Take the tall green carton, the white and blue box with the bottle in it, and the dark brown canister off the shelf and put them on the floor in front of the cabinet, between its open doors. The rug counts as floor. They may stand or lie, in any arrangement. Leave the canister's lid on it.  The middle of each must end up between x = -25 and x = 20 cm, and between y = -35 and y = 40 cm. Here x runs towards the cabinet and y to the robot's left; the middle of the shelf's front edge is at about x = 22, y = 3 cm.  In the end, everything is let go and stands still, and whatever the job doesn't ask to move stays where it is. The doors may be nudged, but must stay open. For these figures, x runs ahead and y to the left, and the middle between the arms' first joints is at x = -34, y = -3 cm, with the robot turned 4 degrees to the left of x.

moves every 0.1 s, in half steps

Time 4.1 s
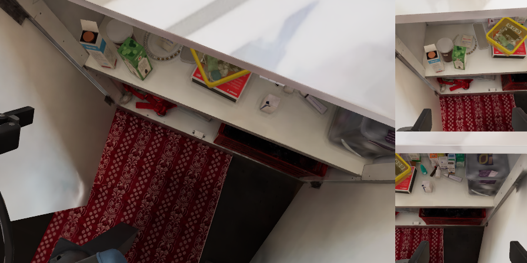C581 R568578221520585548592500461088 L440578277519586548591503458087

L505514507501494496500
L511528513501488491500
L523556530509476488500
L531574540514466491500
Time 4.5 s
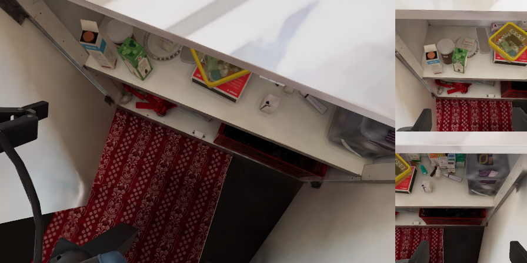C581 R568578221520585548592500461088 L442585280518583552594500467087

L536596549520458495500
L537598550518456496500
L538604552518456498500
L540604552518454498500
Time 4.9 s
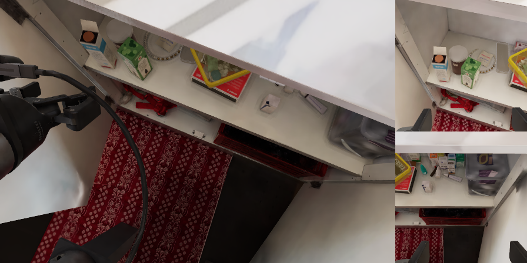C581 R568578221520585548592500461088 L449602289504576565600500494087

L540606552520454501500
L540606552520454501500
L538604552520456503500
L538604552520456503500
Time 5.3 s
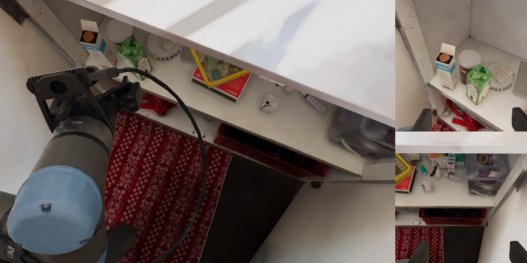C581 R568578221520585548592500461088 L456621298483567572597500522087

L538600554518454504500
L539598556517454505500
L543588561515454507500
L543584561513454508500
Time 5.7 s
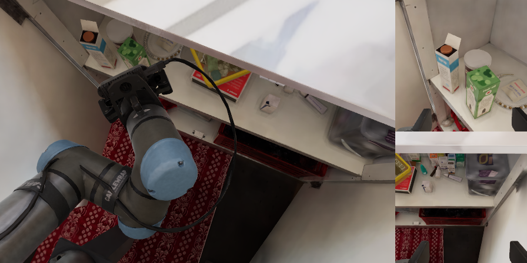C581 R568578221520585548592500461088 L463638309460559571587500549087

L542568564509454507500
L539556562506456504500
L531532551503466503500
L524520536503476501500
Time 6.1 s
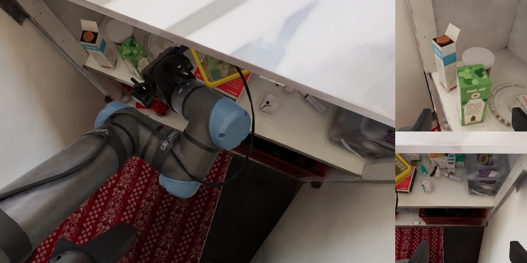C581 R568578221520585548592500461088 L469647319442555560572500569087

L510508517500488500500
L505504509
hold
hold
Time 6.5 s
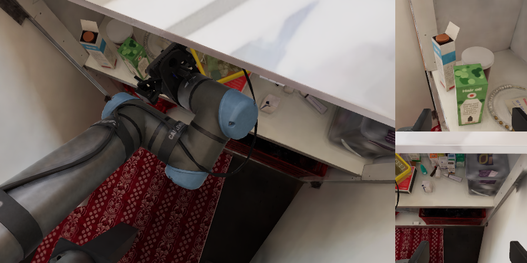C581 R568578221520585548592500461088 L470648320440555558570500572087

hold
L488510515500500500494
L476520528500498500494
L454536550500498500494
L441546561
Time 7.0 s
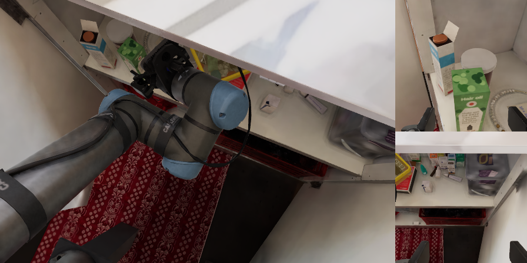C581 R568578221520585548592500461088 L467650324439555558569500573081

L441546559
L450540550
L465526534
L473520527
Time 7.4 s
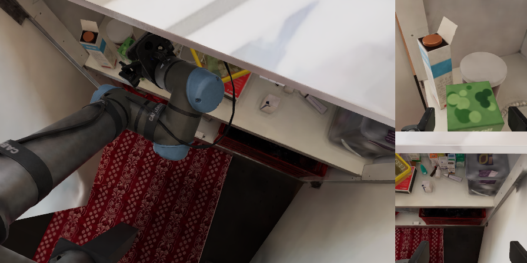C581 R568578221520585548592500461088 L457658334439555558569500573081

L487510511500500500460
L496506506500500500460
L500502500500500500460
L500502500500500500460
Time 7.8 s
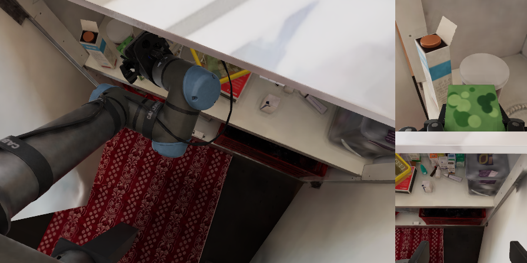C581 R568578221520585548592500461088 L456659335439555558569500573051

L500502500500500500460
L500502500500500500460
L501502497500500500460
L501502497
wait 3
L501490497
L501478497
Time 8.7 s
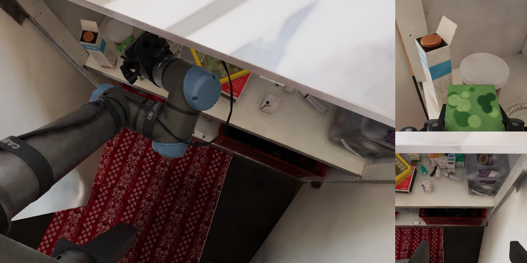C581 R568578221520585548592500461088 L456658335439555558569500573050

L508460493
L515448488
L519450487
L516462486
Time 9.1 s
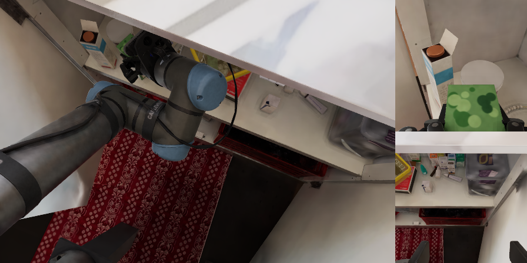C581 R568578221520585548592500461088 L458652333439555557569500573050

L508478493
L504486499
L499494503
L499494503
L498494501
L498494501
L498494501
L499494503
L499494503
L501496502
L501496502
L501496502
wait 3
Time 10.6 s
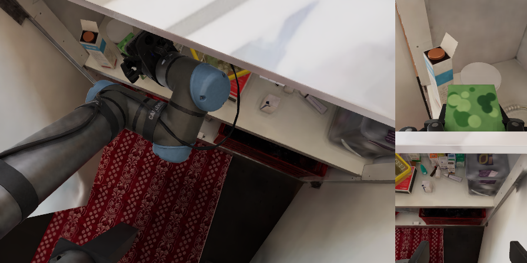C581 R568578221520585548592500461088 L459650332439555558569500573050

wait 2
L494498479500506500490
L490500459500512500490
L476504415500524500490
L469506390500532500490
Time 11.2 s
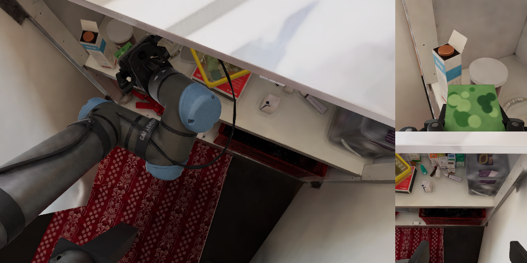C581 R568578221520585548592500461088 L456650323445555563575500566050

L461536374500534500490
L464566381500534500490
L477612411500530500490
L488636436498528501490
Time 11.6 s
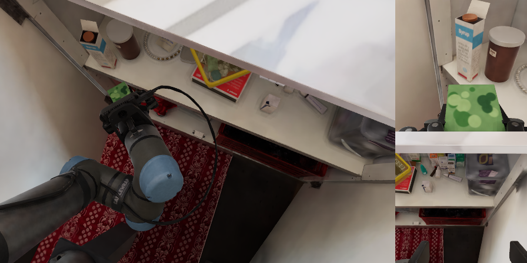C581 R568578221520585548592500461088 L451662304459554573587499549050

L500654464498522501490
L503656471498522501490
L508658480498520501490
L509660484498520501490
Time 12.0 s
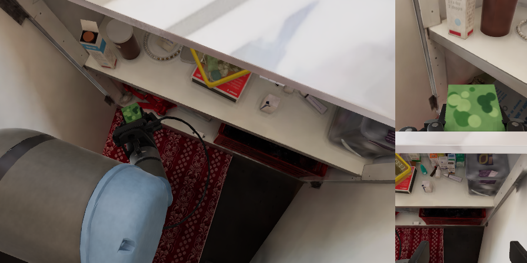C581 R568578221520585548592500461088 L452690299469555578593499537050

L514660486498516501490
L516658486500514500490
L521656486500512500490
L522656486500514500490
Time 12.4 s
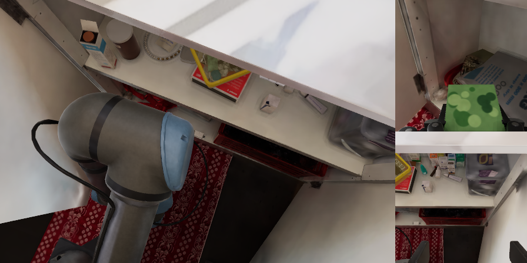C581 R568578221520585548592500461088 L455718297476554581596499529050

L525656487498514501490
L526656484498512501490
L526656484498512501490
L526656484500512500490
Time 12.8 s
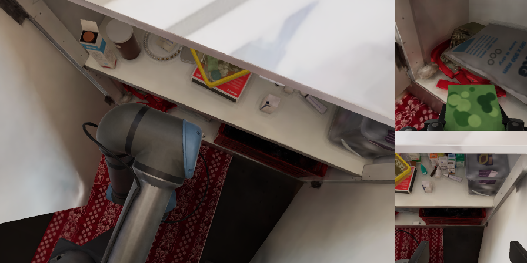C581 R568578221520585548592500461088 L459742295481555582597500522050

L522656486500514500490
L522656486500512500490
L517648488498510501490
L511640490498506501490
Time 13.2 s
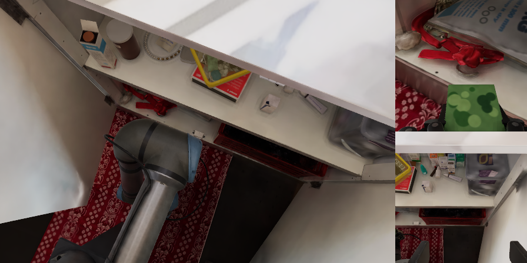C581 R568578221520585548592500461088 L464772294488554583599500515050

L506604492
L502576493
L501544496
L499536496
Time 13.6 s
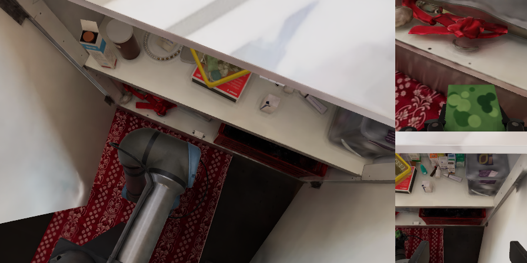C581 R568578221520585548592500461088 L464785293489555583599500514050

L499520496
L499510496
L499504496
L499502496
L499502496
L499502496
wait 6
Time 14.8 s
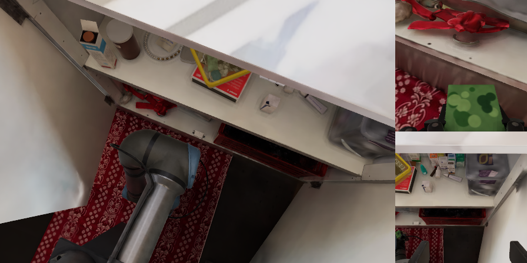C581 R568578221520585548592500461088 L464787293489555583599500514050

L500502500500502500528
L500502500502502499528
L500502500502502499528
L501500502500500500521
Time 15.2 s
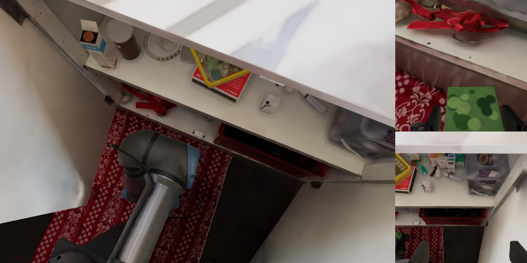C581 R568578221520585548592500461088 L464787293490554583599499513074

L501500502500500500508
hold
hold
hold
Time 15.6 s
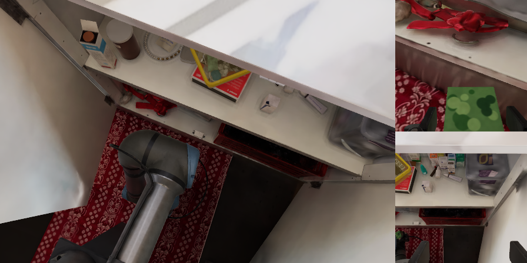C581 R568578221520585548592500461088 L464787293490555583599500513078

hold
L500482489
L503464478
L506420468500496500500
L508388469500494500500
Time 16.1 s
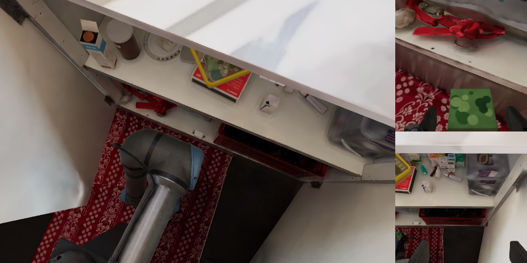C581 R568578221520585548592500461088 L465779288488555583599500514078

L509358488500482500500
L508350510500472500500
L507346531500460500500
L505346537500458500500
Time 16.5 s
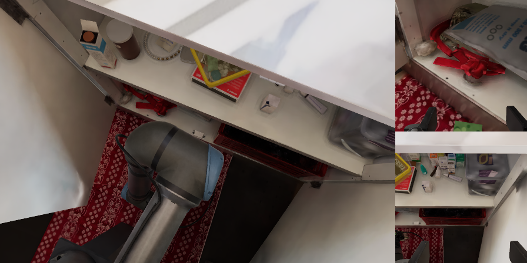C581 R568578221520585548592500461088 L465756289476555580596500528078

L501346538500456500500
L497344533500458500500
L488344521500464500500
L483344510502468499500
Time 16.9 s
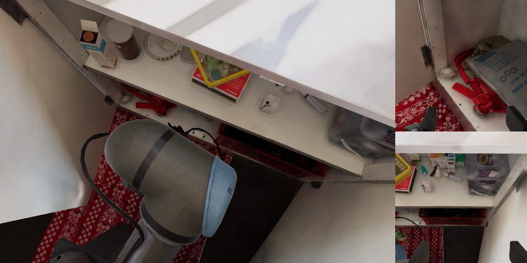C581 R568578221520585548592500461088 L464726295455555570584501554078

L473346501502476499500
L469346496502480499500
L467346501500484500506
L469346509499484498506
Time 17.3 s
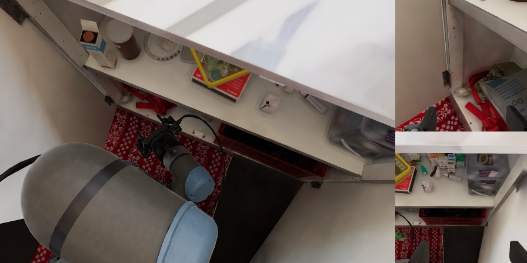C581 R568578221520585548592500461088 L459698295446555564577500564081

L480354539499482498507
L491364563499478498500
L507382597500474500500
L514394612500472500500
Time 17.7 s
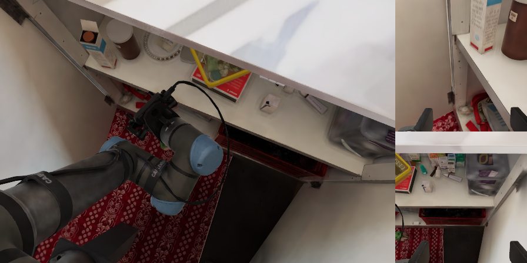C581 R568578221520585548592500461088 L458675307438556555567501574085

L522412626502472499500
L523420630502472499500
L524432627502474499500
L523442623500474500500
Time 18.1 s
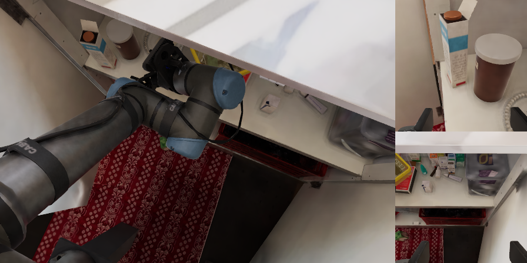C581 R568578221520585548592500461088 L462661330430556544553500585085

L517458594500480500500
L512470570500486500500
L504488530
L503494514
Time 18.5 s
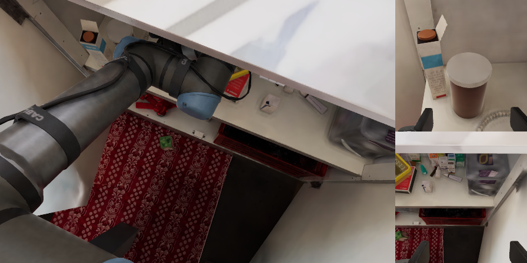C581 R568578221520585548592500461088 L465656341427556539546500589085

hold
hold
L482510509
L466522518
L440538534
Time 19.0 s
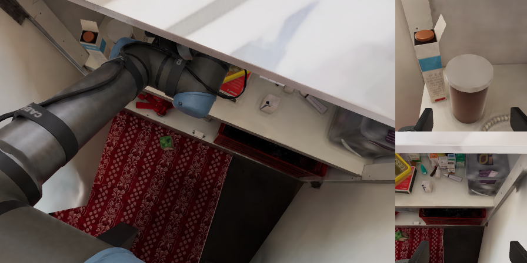C581 R568578221520585548592500461088 L461658343427556539546499589085

L427548541
L427546539
L437540531
L456528520
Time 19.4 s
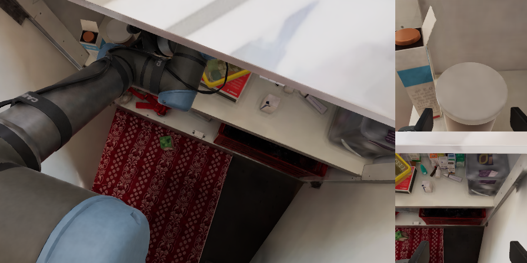C581 R568578221520585548592500461088 L449666350427556539546499589085

L467522516
L486512507498500501460
L492506503498500501460
L498500501500500500460
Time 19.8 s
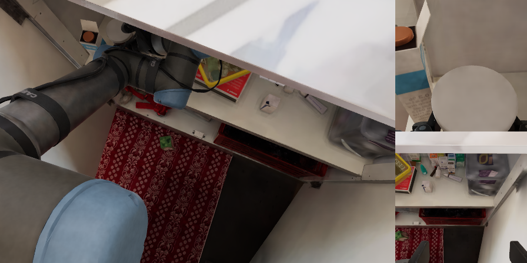C581 R568578221520585548592500461088 L446668351426556538546500589067

L500500500500500500460
L500500500500500500460
L500500500500500500460
L500500500500500500460
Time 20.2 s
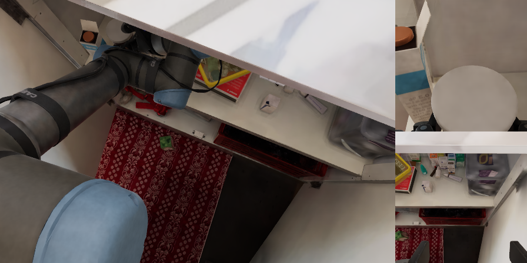C581 R568578221520585548592500461088 L446668351426556538546500589066

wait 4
L500488500
L502478499
L511460494
L520448491
L522452490
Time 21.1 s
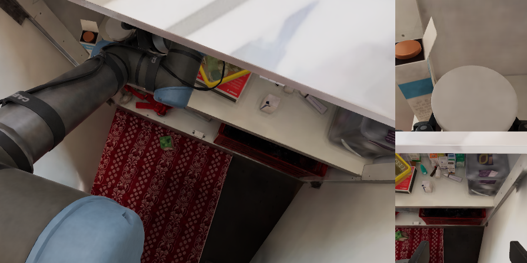C581 R568578221520585548592500461088 L448662350426556538546501589066

L519462493
L511480496
L506486500
L501494502
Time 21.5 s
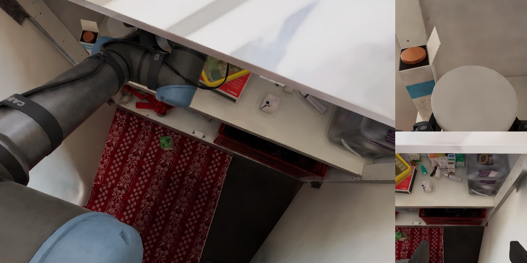C581 R568578221520585548592500461088 L450659349426556538546501589066

L501494502
L500496500
L500496500
L500496500
L500496500
L500496500
L500496500
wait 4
L506498481500502500490
